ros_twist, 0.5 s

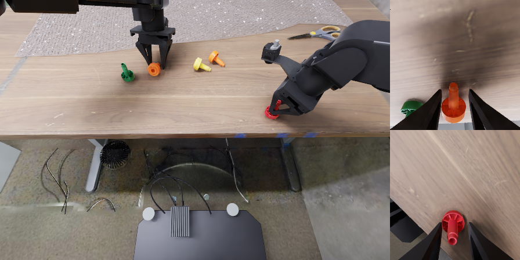R 468 -168 35, 17 20 -96, 76 -65 0, 36. L 630 134 17, -32 4 -95, -14 -99 0, 36. Base. Camera 216 26 356, 50 0 -87, 0 -100 0

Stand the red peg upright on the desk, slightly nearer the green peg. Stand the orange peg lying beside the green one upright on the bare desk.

right_twist: {linear: {x: -0.005, y: -0.003, z: 0.008}, angular: {x: -0.03, y: 0.05, z: -0.01}}
right_gripper: {position: 0.000}
left_twist: {linear: {x: -0.003, y: -0.001, z: -0.003}, angular: {x: 0.00, y: 0.00, z: -0.01}}
left_gripper: {position: 0.000}
cmd_vel: {linear: {x: 0.000, y: 0.000}, angular: {z: 0.000}}
